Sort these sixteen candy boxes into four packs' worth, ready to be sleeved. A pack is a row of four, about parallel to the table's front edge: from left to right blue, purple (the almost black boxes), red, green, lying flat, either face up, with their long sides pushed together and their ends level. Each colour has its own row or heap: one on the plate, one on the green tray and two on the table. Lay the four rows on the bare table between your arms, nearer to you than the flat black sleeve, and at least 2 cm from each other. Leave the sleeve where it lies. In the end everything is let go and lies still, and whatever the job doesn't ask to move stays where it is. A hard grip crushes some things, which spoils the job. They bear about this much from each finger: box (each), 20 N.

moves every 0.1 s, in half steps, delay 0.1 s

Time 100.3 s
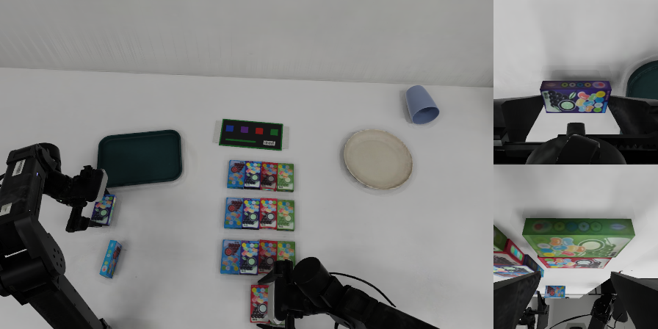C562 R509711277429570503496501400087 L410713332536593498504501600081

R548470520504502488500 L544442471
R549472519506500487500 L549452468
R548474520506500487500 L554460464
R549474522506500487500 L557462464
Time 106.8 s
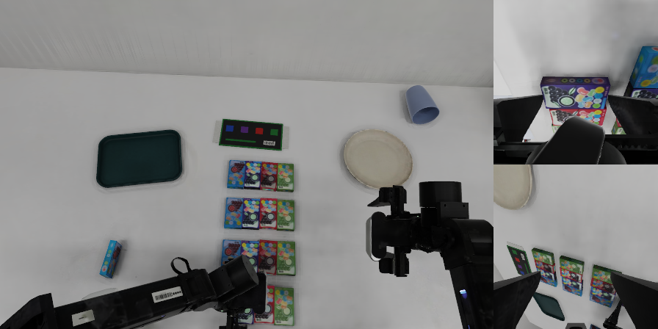C562 R567680310470588536496537407087 L502718276537593498504501600087

L497462500
L470464509504498511500
L440474513504498521500
L421484518505498529500
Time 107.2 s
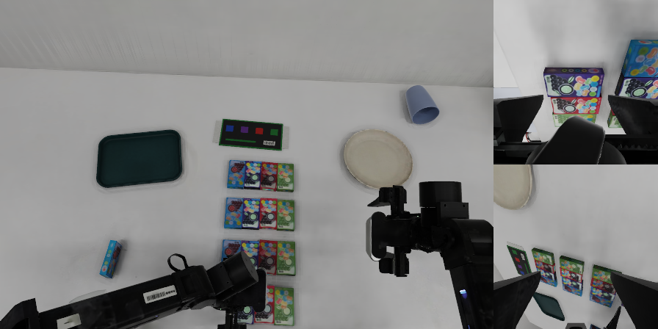C562 R567680310470588536496537407087 L498712277533594500502499600087

L420486520506500533500
L418488519506502533500
L418488519506502533500
L418490519506502533500
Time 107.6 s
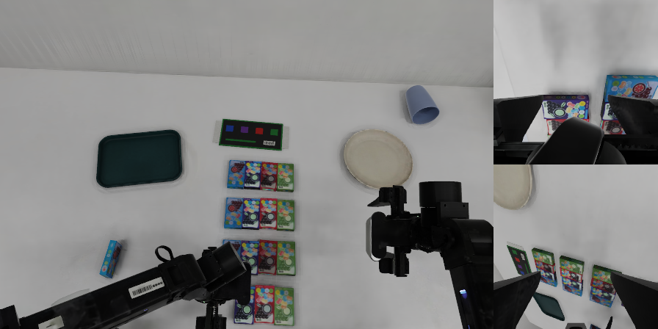C562 R567680310470588536496537407087 L484709281514599503502496600087

L418490519505502535500
L418488519505502535500
L418488519506500533500
L417490517506500533500
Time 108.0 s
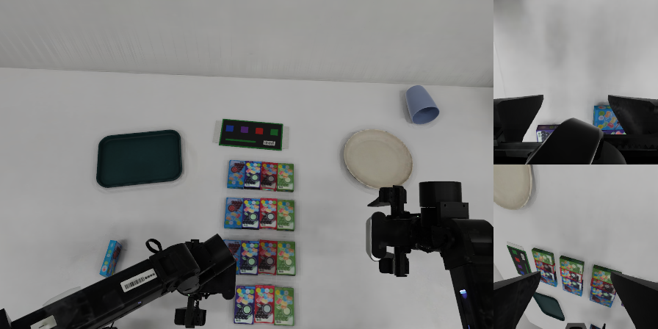C562 R567680310470588536496537407087 L470707285495600508503492600087

L417490517505502535500
L417490517505502535500
L415492516505502535500
L413494515504502537500
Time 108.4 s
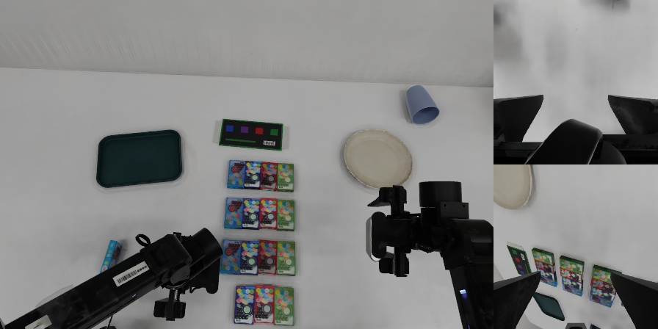C562 R567680310470588536496537407087 L456705289477596512504489599087

L413494515504502537500
L415492516502502535500
L415492516502502535500
L416494515502502535500
